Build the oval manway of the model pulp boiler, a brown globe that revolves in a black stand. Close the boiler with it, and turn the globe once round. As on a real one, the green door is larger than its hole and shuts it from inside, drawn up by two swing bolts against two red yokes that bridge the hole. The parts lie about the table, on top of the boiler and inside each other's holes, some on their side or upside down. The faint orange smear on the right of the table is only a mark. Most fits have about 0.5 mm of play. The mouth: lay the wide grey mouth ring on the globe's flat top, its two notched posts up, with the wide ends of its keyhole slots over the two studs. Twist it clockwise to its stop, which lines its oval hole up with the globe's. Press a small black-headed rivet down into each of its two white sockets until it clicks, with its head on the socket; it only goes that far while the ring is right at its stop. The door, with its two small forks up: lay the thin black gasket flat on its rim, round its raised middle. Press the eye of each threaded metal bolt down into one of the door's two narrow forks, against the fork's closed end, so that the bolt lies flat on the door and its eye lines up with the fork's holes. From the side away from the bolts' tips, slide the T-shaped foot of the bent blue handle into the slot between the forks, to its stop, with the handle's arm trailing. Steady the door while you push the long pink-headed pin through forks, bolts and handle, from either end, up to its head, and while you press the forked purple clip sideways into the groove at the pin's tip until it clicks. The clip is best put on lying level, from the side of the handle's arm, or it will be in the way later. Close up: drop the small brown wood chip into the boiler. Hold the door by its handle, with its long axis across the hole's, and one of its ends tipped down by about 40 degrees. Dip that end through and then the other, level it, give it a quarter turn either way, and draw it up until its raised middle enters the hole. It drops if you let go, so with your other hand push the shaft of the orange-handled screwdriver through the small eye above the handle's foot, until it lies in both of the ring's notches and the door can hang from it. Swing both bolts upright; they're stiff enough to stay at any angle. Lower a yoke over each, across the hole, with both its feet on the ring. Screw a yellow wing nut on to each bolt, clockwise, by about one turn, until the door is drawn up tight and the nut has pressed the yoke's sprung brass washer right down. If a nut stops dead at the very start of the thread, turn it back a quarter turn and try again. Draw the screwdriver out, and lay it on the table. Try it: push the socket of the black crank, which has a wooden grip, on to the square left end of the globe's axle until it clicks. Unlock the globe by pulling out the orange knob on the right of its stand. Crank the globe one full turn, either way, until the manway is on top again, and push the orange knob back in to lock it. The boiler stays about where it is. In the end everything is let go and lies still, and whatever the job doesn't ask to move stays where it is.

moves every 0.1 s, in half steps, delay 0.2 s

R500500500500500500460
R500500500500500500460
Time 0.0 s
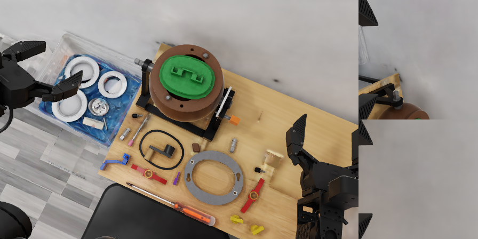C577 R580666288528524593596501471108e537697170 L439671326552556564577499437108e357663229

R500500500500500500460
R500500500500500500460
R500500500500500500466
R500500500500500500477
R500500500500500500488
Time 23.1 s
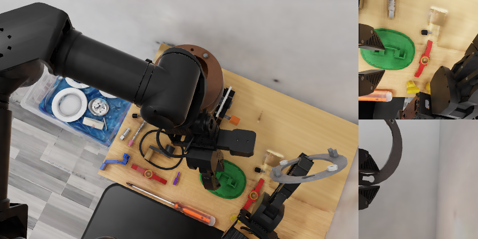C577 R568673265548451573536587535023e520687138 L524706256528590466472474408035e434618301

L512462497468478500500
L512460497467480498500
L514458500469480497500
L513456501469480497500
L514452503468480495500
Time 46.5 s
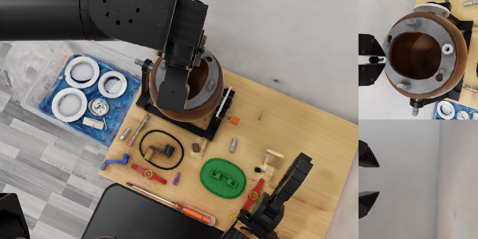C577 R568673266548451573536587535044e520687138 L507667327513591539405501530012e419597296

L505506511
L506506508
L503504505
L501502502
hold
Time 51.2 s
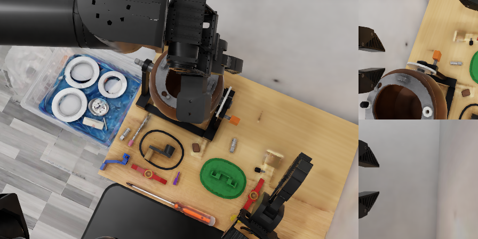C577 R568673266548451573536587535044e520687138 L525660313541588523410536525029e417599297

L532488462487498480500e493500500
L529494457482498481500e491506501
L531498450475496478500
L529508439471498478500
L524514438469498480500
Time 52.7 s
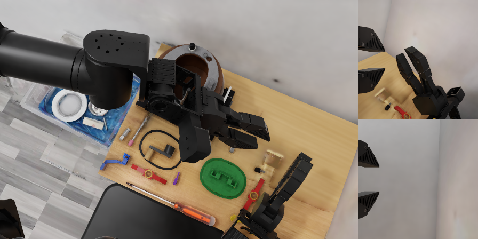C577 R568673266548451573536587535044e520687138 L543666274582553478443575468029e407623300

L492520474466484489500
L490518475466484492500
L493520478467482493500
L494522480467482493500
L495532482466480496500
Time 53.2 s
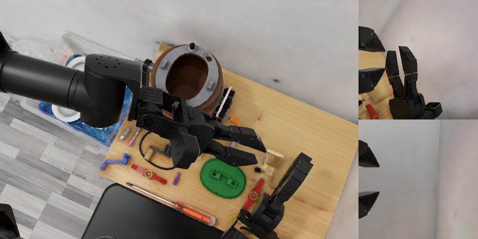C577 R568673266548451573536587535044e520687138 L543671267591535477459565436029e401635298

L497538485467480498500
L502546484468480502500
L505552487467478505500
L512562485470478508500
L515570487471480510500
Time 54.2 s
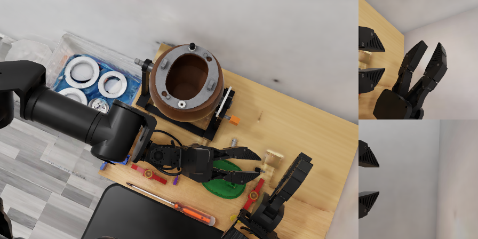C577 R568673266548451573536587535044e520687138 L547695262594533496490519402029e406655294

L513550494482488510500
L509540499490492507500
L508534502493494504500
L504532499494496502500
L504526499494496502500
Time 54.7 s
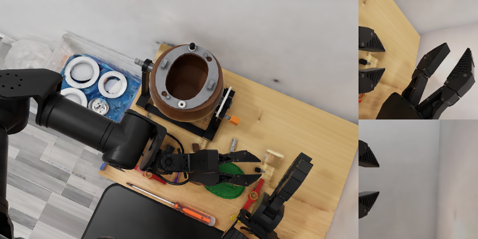C577 R568673266548451573536587535044e520687138 L550706262592539501499506400029e412660293

L503524498495496503500
L503516498
L502514499
L502514499498498501500
L502516499497498502500
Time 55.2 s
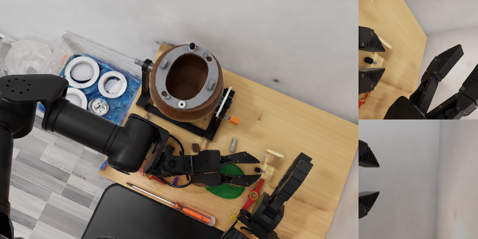C577 R568673266548451573536587535044e520687138 L551712262591541503502502400029e414663291

L502514499
L502510499
L501504497
hold
hold
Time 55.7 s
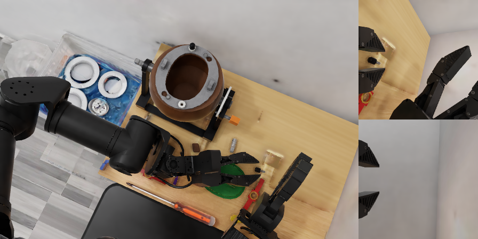C577 R568673266548451573536587535044e520687138 L552715262591542503503501400029e414665291

hold
L506508498497502499500
L509516499
L508518502500504500500
L504510499
L505508504
L507508500
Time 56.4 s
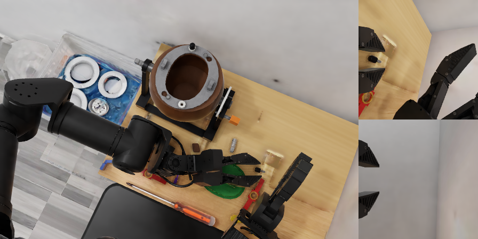C577 R568673266548451573536587535044e520687138 L553718262591542501501500400029e416666290

L507512500500502500500
L506514498500504500500
L506512501
L503506501
hold
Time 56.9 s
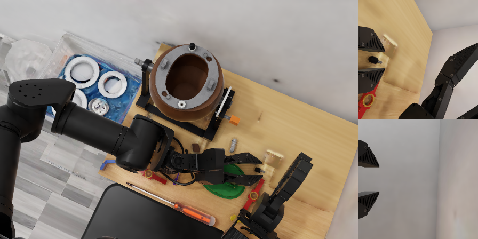C577 R568673266548451573536587535044e520687138 L554720262591542499499500400029e417667290

hold
hold
L500500500500502500470
L500500500500502500470
L499500503501500502479
L499500503501500502487
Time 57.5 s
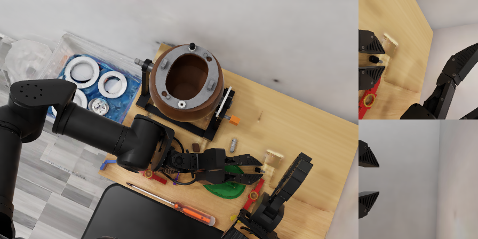C577 R568673266548451573536587535044e520687138 L555721262591542498498500400017e418667290

L501500502500500500487
L500500500500500500487
L500470500
L500440500
L482426495511512498490
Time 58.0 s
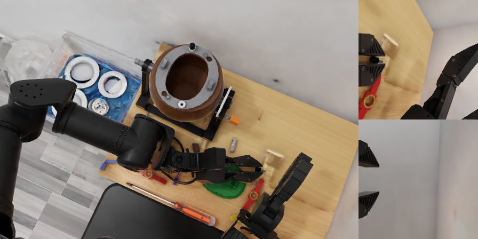C577 R568673266548451573536587535044e520687138 L554720262590543498498500400013e417666290

L460434484522526497490
L448444480525532498490
L449444479523532499490
L449446481523532499490
L451444480525532498490
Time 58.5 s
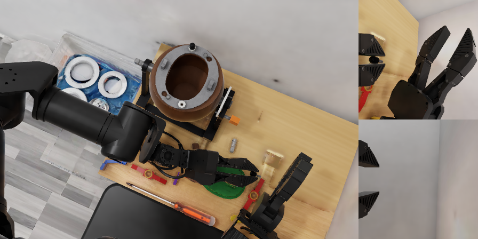C577 R568673266548451573536587535044e520687138 L547705258590542487480513403013e410655295

L451446480525530498490
L449444479525530498490
L451448485526530499490
L454450490527530501490
L458456499528528503490
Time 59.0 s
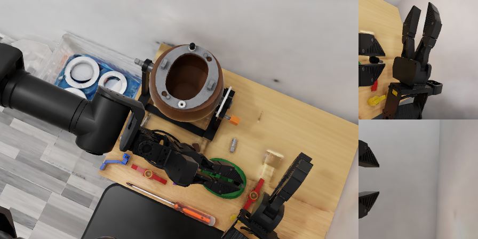C577 R568673266548451573536587535044e520687138 L533692252584546471453534418013e400641297

L462458504528526503490
L466462511531524503490
L468464514531524503490
L470468520532524505490
L472470523533522507490
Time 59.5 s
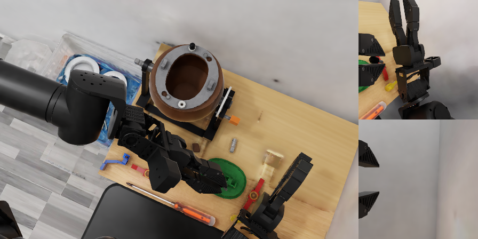C577 R568673266548451573536587535044e520687138 L523684251574556464435548441013e395630297

L475470527533520507490
L476472528533520507490
L477474530534520508490
L477474534534518508490
L477472537536516510490
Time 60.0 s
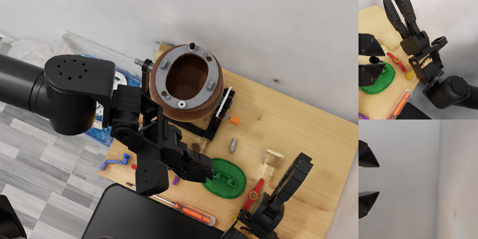C577 R568673266548451573536587535044e520687138 L515678256562571468422555472013e393620296

L479472541536514510490
L480472542537512511490
L478474546537510511490
L479472548537508511490
L479472548538506513490
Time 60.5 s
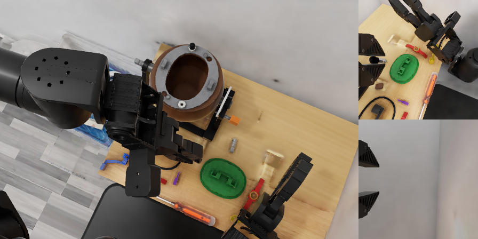C577 R568673266548451573536587535044e520687138 L508672267549586487413550503013e395609295

L479474551538504513490
L479476551538504513490
L480480552536504514490
L482482548532504512490e511460488
L488488532522502507490e505470489
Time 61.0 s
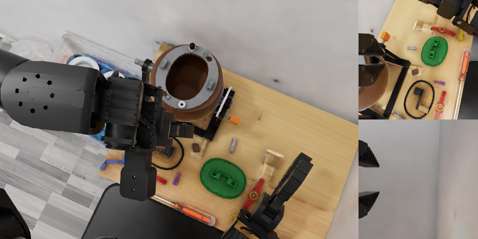C577 R568673266548451573536587535044e520687138 L502666281537591516408534522013e397600293

L496500527513500505490
L501512523508500504490
L503512522507500503490
L502510518
L503510515504500502490
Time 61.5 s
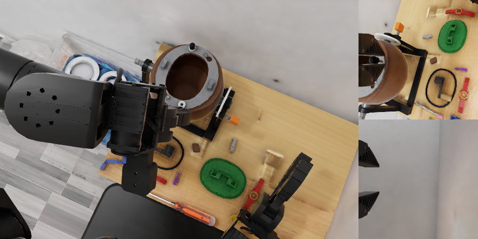C577 R568673266548451573536587535044e520687138 L500665289532590530407524528013e399595292

L502508513
L502506511503500501490
L501506512
L502506511503500501490
L501506509
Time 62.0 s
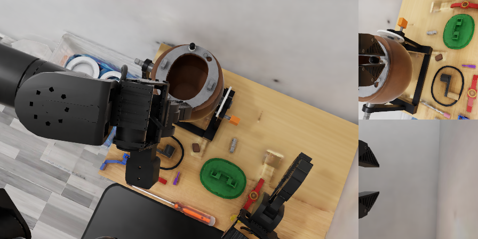C577 R568673266548451573536587535044e520687138 L500667293531589533407522529013e401595292

L501502504
hold
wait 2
L503500501501502504490
L503502501503502508490
L501504502
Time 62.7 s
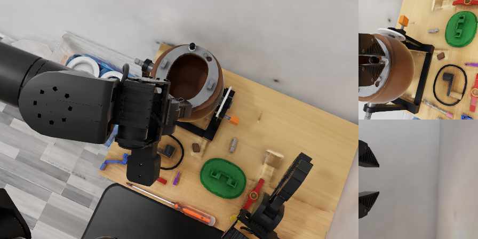C577 R568673266548451573536587535044e520687138 L501668295530589534407521529013e401596293

L500506500
L500512500
L500516500
L499518498
L499516498
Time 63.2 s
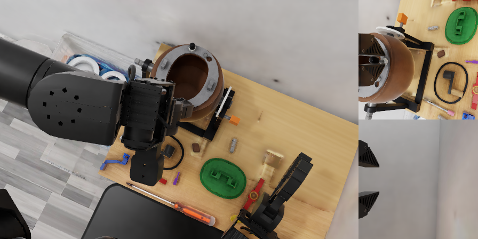C577 R568673266548451573536587535044e520687138 L501669295528589535406518530013e404595293

L499516498
L499516498
L499514498
L500508500
L501506502
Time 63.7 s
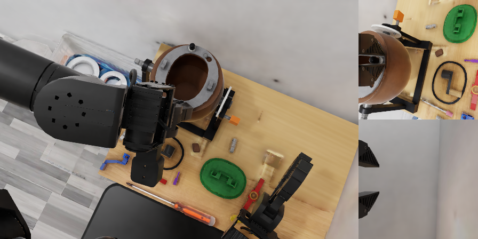C577 R568673266548451573536587535044e520687138 L501673295528589535406518530013e404596294

L501506502
L500506500
L500506500
L501506502
L501506502
L500506500
L500506500
L500506500
L500506500
L501506502
L501506502
L500506500498500501514
L500506500498500501505
L500504500
hold
L496472501
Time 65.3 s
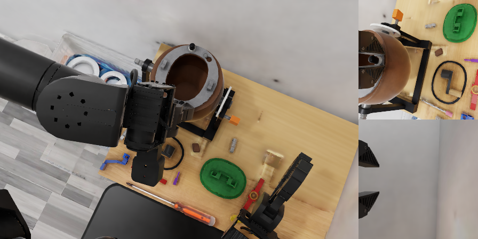C577 R568673266548451573536587535044e520687138 L501674295528590534406517530019e404596294

L491446504
L473464492496506505500
L452498472487512513500
L453514469486512514500
L453520474487512513500
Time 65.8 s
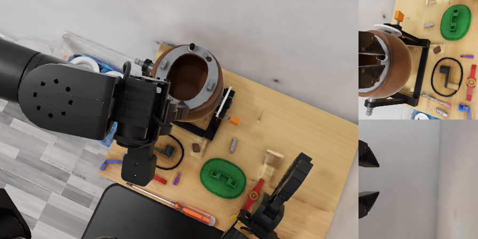C577 R568673266548451573536587535044e520687138 L498668294526591532407516532018e401595292

L447528471485514517500
L453528474486510514500
L463542484489508512500
L466558489489510512500
L464566490487510513500
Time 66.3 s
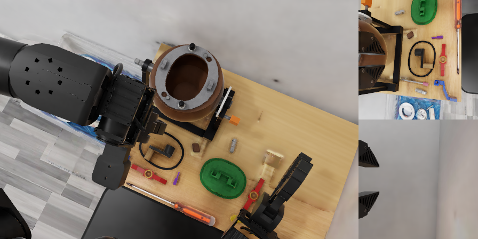C577 R568673266548451573536587535044e520687138 L485673286516597517409508542018e396598292

L472568497489508512500
L481570503490506509500
L483572504491506508500
L483574504492506510500
L483574504492506510500
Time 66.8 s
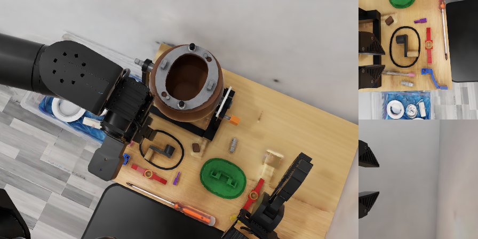C577 R568673266548451573536587535044e520687138 L478691285507600507413503549018e397605295

L486568504493504507500
L489544502494502506500
L493536500e515504504
L498536501
L496534501498502501500
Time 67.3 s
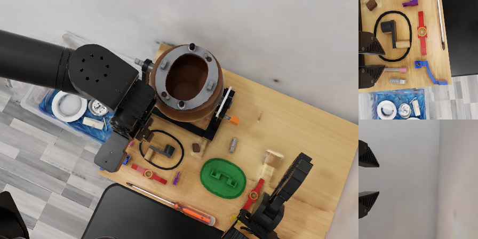C577 R568673266548451573536587535044e520687138 L474705286501600502415500552018e402611298

L497528499
L497522499
L497518499
L500516500
L500514500499500503500
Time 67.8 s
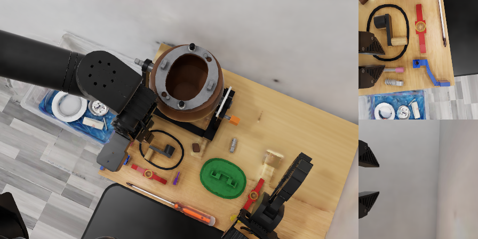C577 R568673266548451573536587535044e520687138 L474713286501600501416500554018e404613299

L500514500
L498514501
L498510501
L500506500
hold
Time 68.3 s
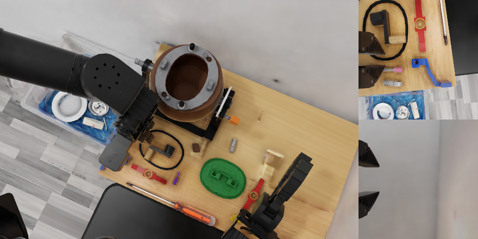C577 R568673266548451573536587535044e520687138 L474716287499600500416499554018e405614299

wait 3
L502512499
L501522497
L498522497
L499512498
L500510500
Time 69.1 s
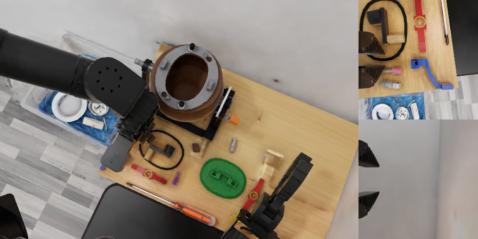C577 R568673266548451573536587535044e520687138 L474719286500600501416499554018e406615300

L500512500
L499514498
L500514500
L500514500
L500510500
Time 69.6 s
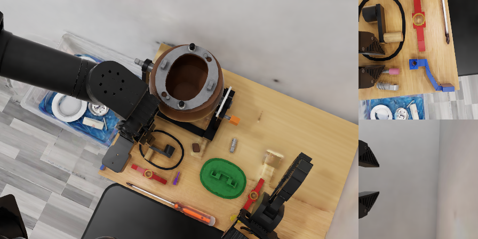C577 R568673266548451573536587535044e520687138 L474723286499600501416499554018e407617300

L499506498
hold
hold
hold
L500502500500500500482
L500502500500500500482
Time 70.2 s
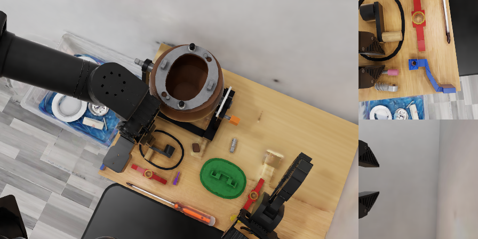C577 R568673266548451573536587535044e520687138 L474724286499600500416499554018e407618300

L499502498498500501488
L499502498498500501494
L499502498500500500494
L499502498500500500494
L496502493
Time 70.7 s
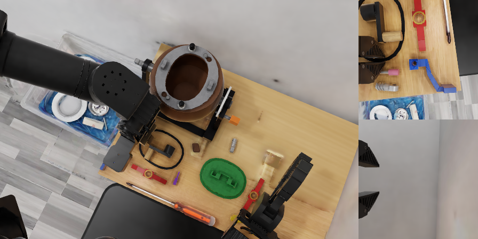C577 R568673266548451573536587535044e520687138 L474724287499600500416499554007e408618300

L492502491
L487502487
L484502487
L489464491
L494426494
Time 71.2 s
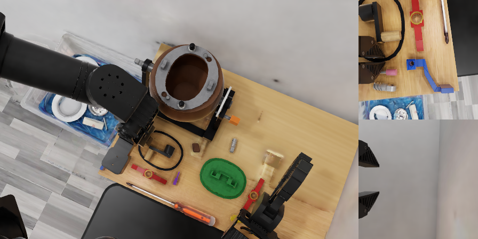C577 R568673266548451573536587535044e520687138 L473724285500600501416499554007e407617300

L530432492
L557462481502498496494
L554480476
L553488474500498500494
L560494471
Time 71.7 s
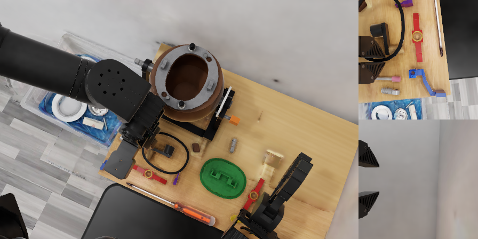C577 R568673266548451573536587535044e520687138 L478713282500600500415500552007e409613300

L557498474500498500494
L555500475
L561500473500496500494
L555500475
L555502475500498500494e563496494
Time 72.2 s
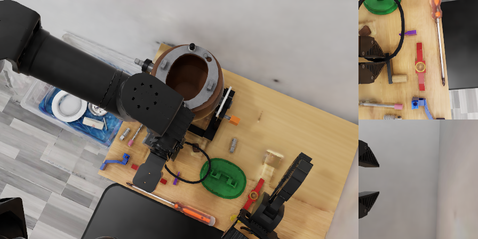C577 R568673266548451573536587535044e520687138 L493712275499600500414499550007e424612301

L557504474500496500494e564498491
L555502478
L532500486
L524504489
L527506489
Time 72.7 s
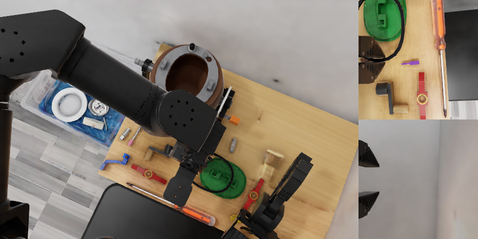C577 R568673266548451573536587535044e520687138 L506713269499600500412500548007e438613299

L527506487500498500494
L520504491
L516504492e512522499
L513504494e507524500
L513504491
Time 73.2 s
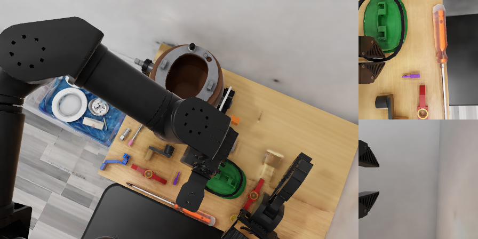C577 R568673266548451573536587535044e520687138 L512714266500600500412500547007e444614298

L513502494
L513502494
L511502495500498500494
L505500497e501516502
Le497516502
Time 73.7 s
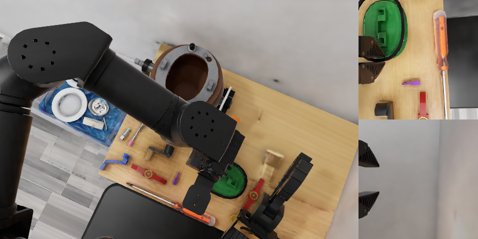C577 R568673266548451573536587535044e520687138 L515715265500600500412500547007e447618298

hold
hold
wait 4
L502510499502500503494
L503518501504502507494
L503520501504502507494
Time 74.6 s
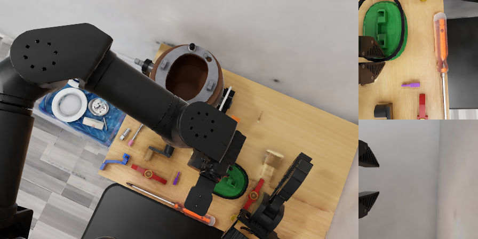C577 R568673266548451573536587535044e520687138 L515715264499600500411499546007e447620298

L501516502504502507494
L501510502e506526498
L502510499e498532501
L502514496
L502514499
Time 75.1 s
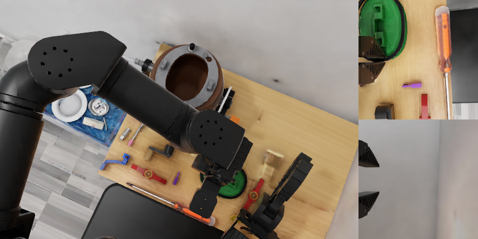C577 R568673266548451573536587535044e520687138 L516719265495600504412493548007e451623297

L500510500
L499506498
Le497514502
Le497514502
hold
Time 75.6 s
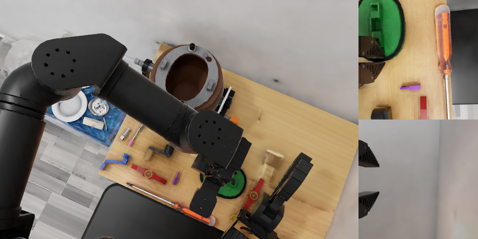C577 R568673266548451573536587535044e520687138 L516721265495600504412493548007e451626297

hold
hold
L500500500500500500514
L500500500500500500512
L500500500500500500510
hold
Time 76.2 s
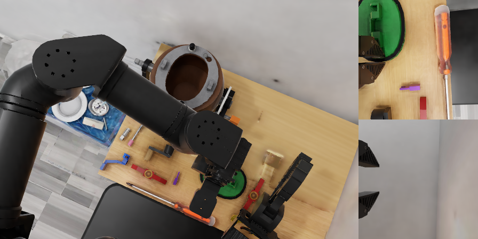C577 R568673266548451573536587535044e520687138 L516721264495600504412494548011e450628297

L500476500e491506504
L500450500e486496504
L478454510502502496500
L454470524507506493500
L441480530507506493500
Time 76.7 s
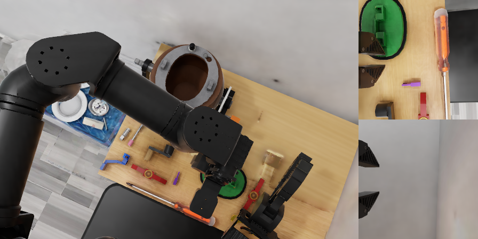C577 R568673266548451573536587535044e520687138 L515716265495600504412493548018e447627298

L439486527507506493500
L435488529507506493500
L437490525506506494500
L439494527507504493500
L435498529507506493500
